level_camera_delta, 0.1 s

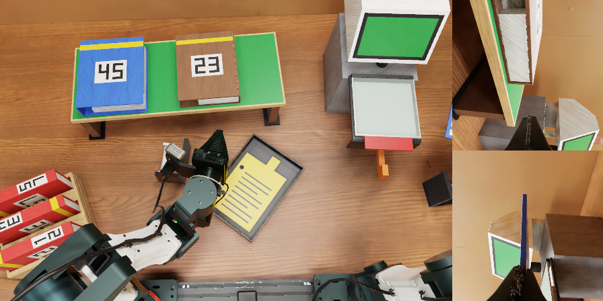R 523 686 267, -12 2 99, 10 99 -1, 4. L -33 760 302, 22 15 96, 3 -99 14, 0. Camera 931, -2 94 33, 100 2 0

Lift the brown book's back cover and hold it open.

R500500500500500500496 L435504523499478500501
